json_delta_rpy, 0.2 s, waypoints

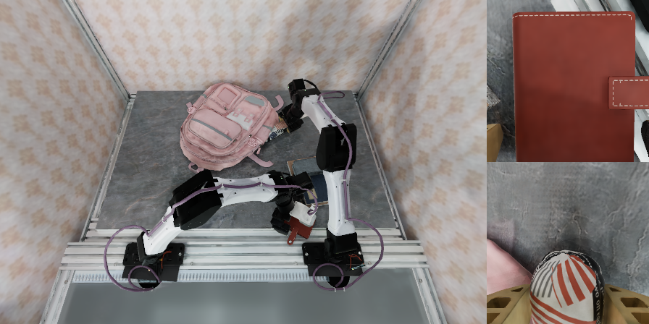R 535 -190 28, 25 16 -95, -81 -51 -30, 43. L 120 -176 14, -20 -35 -92, -87 49 1, 97. Camera -114 0 849, 49 0 -87, -1 -100 0

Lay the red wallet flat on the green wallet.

{"right": {"position": {"x": -2.0, "y": -1.0, "z": -1.8}, "rotation": {"roll": 0.0, "pitch": 0.4, "yaw": 0.0}, "grip": 0.38}}
